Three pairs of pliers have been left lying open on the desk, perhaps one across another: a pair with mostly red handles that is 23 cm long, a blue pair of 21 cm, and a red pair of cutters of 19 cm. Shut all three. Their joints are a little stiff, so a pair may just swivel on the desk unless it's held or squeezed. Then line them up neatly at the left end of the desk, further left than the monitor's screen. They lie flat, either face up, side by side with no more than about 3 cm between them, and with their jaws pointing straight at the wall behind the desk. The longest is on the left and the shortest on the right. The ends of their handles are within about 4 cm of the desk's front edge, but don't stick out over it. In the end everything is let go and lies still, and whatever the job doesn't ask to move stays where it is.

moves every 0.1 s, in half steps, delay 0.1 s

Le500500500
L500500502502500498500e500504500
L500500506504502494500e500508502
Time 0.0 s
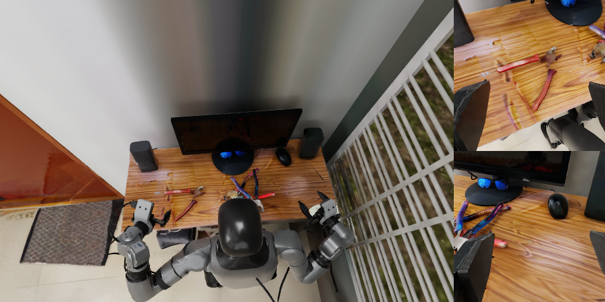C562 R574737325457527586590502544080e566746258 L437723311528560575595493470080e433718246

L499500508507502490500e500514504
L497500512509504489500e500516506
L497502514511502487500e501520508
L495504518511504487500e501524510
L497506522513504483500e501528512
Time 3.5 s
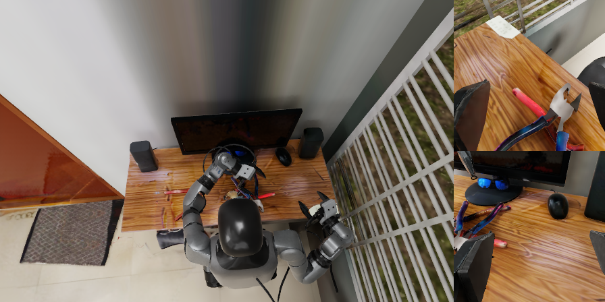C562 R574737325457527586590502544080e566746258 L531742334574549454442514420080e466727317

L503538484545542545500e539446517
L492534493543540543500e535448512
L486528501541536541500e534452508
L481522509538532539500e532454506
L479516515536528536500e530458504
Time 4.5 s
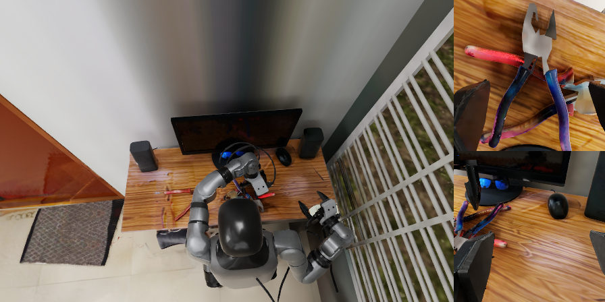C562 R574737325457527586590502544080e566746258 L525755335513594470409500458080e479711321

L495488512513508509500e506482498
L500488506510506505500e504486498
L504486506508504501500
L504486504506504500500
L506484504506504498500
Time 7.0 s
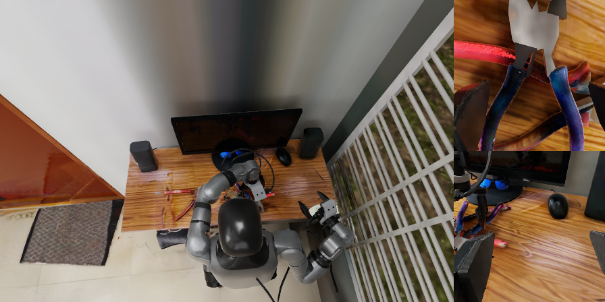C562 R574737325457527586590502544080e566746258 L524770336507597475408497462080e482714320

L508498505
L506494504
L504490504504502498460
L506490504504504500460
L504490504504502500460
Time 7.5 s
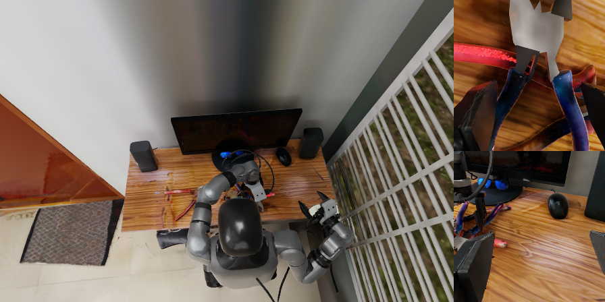C562 R574737325457527586590502544080e566746258 L525771335508596475408497462058e483715320

L504490506504502500460
L504490504504502498460
L502490506504502500460
L504490506502502500460
L502474506
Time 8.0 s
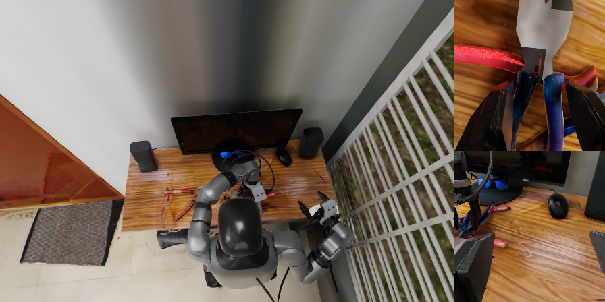C562 R574737325457527586590502544080e566746258 L525771335507596475407497462042e483714320

L504458506
L506428504
L514402503504502494490e494430502
L514422503504502494490e498442502
L510458497
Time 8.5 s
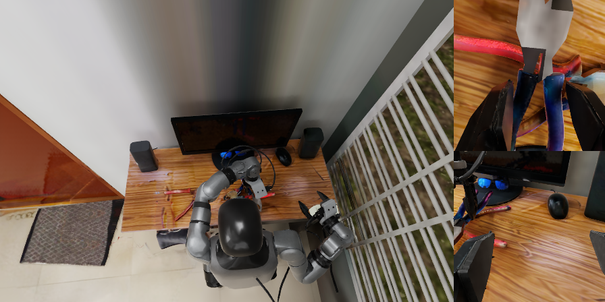C562 R574737325457527586590502544080e566746258 L524760337507597476407497462042e482710320

L508482497
L508482501
L508482503
L508482505
L508482505
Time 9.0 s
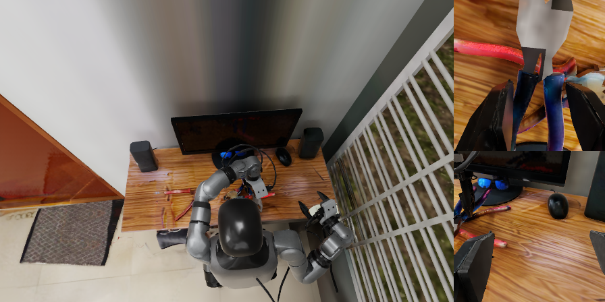C562 R574737325457527586590502544080e566746258 L524760335506597475407496463042e480707321

L508482505
L508480505
L508482505
L508482505
L508480505
L508480505
L486482505502484496490
L466484504504468496490
L450486501504456498490
L454486495504456498490
L456484495504456498490
L454484499504456498490
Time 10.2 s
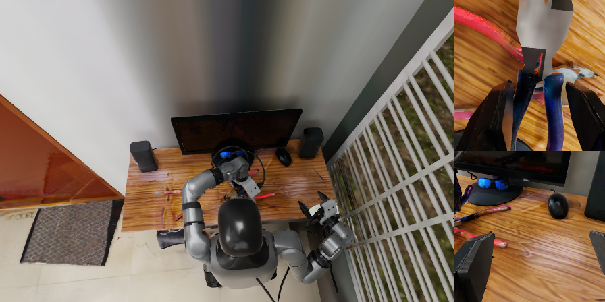C562 R574737325457527586590502544080e566746258 L514761336512597477421495439042e468704320

L454484499504456498490
L454482501506456498490
L454482501506456498490
L452482503506456498490
L452484503506456498490
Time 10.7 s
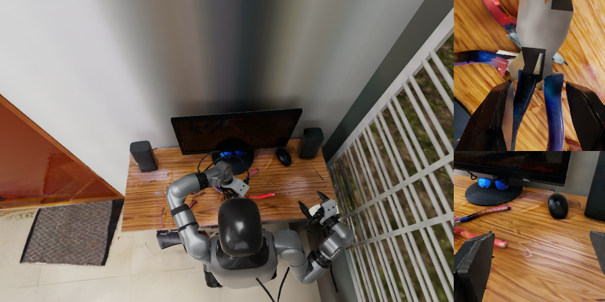C562 R574737325457527586590502544080e566746258 L501762335518597483448495415042e455701317

L452484505506454500490
L452484503506456500490
L452486503506456500490
L452486505506456498490
L452488505506456498490
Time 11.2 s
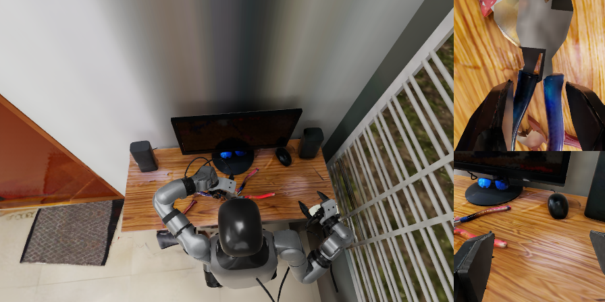C562 R574737325457527586590502544080e566746258 L487762335521597491482495402042e445699310

L451486507506456498490
L451484507506456498490
L451486507506456498490
L451486507506456498490
L451486509506456498490
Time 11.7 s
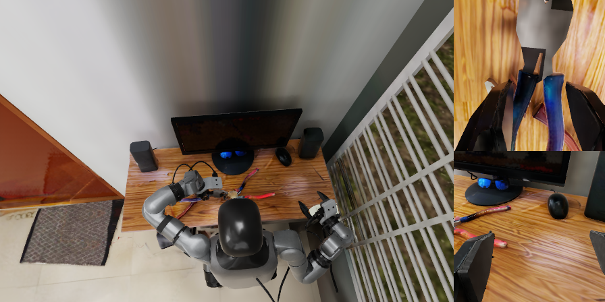C562 R574737325457527586590502544080e566746258 L472763334521598499521494402042e437699302

L451486509506456498490
L451486511506454498490
L449486513508454499490
L449486513508454499490
L447486513508456499490
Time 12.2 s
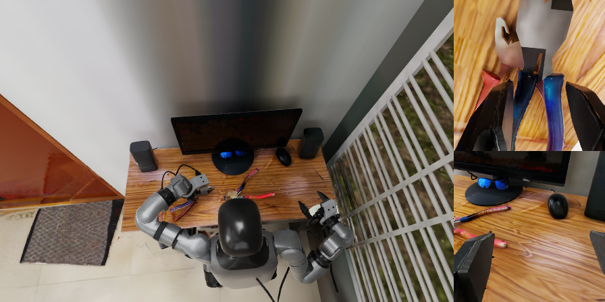C562 R574737325457527586590502544080e566746258 L459764333519598507554495416042e433700295

L449486513506456498490
L447486513508454499490
L447486513508454499490
L447486513508454501490
L447486515506454500490
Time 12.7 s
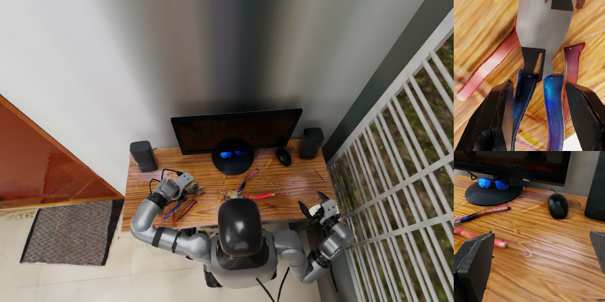C562 R574737325457527586590502544080e566746258 L446764332514598513580497440042e430700289

L447486515506454498490
L443486512506452498490
L443486512508454499490
L445486514508454499490
L445486514508454499490
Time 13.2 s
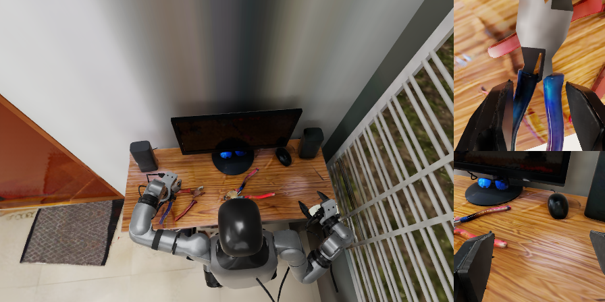C562 R574737325457527586590502544080e566746258 L432765332507598516596498472042e430700287

L443486514508452499490
L443486514508452499490
L445498512508454501490
L453508513508460501490
L471508516508472499490
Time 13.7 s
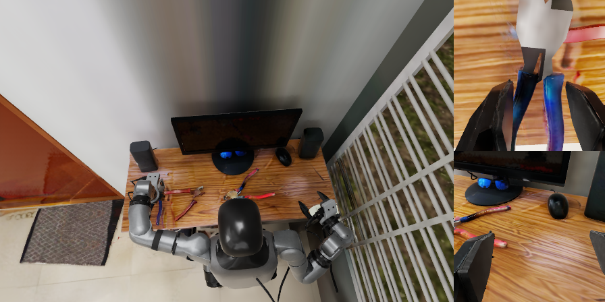C562 R574737325457527586590502544080e566746258 L420767330499599517600499506042e429702287

L485510521508486499490
L495512518508494499490
L499514516508498499490
L501508518508498499490
L501502518508500499490
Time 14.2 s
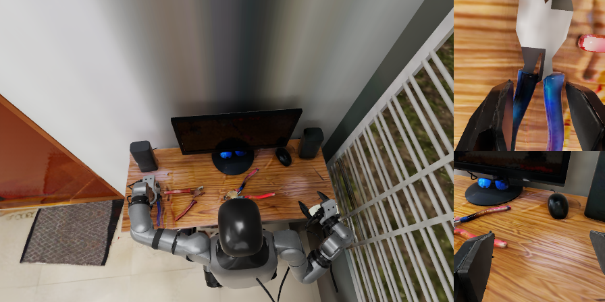C562 R574737325457527586590502544080e566746258 L417772331499598517599499513042e430704288

L503500518508500499490
L503500516506500500490
L503502516506500500490
L503504514
L503502512
